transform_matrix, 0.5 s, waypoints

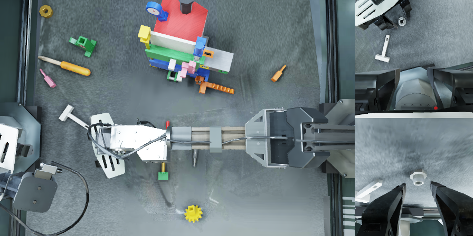R -26 216 25, -13 46 -88, -96 -27 0, 35. L -43 294 220, 0 -1 -100, -96 28 0, 37. Camera 2 -2 719, 8 1 -100, -1 -100 -1
right matrix: 0.233 -0.964 -0.129 -0.026 -0.849 -0.266 0.457 0.216 -0.475 0.003 -0.880 0.025; gripper: 0.035
left matrix: -0.283 -0.959 -0.003 -0.043 -0.959 0.283 -0.006 0.294 0.007 0.001 -1.000 0.220; gripper: 0.037

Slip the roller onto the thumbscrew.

right matrix: 0.237 -0.962 -0.132 -0.026 -0.851 -0.272 0.449 0.215 -0.469 0.006 -0.883 0.011; gripper: 0.034
left matrix: -0.285 -0.959 -0.003 -0.044 -0.959 0.285 -0.007 0.294 0.008 0.001 -1.000 0.220; gripper: 0.038
